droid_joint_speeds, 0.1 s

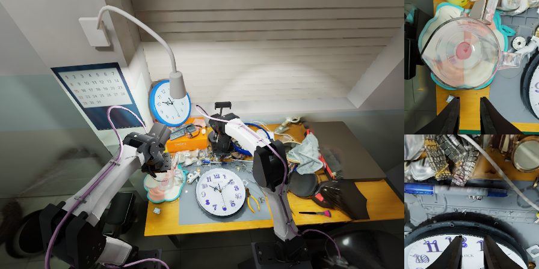R joints 24 133 118 -78 -3 21, 399 -95 89, -6 4 -100, 5 -100 -4, 17. L joints -24 88 81 -71 -6 -27, 290 172 200, 24 0 -97, 5 -100 1, 17. Camera -66 27 822, 65 -4 -76, -6 -100 0

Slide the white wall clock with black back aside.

[0.01, -0.01, -0.01, 0.00, 0.00, 0.01, 0.81, 0.01, 0.01, 0.01, -0.01, 0.00, 0.02, 0.81]
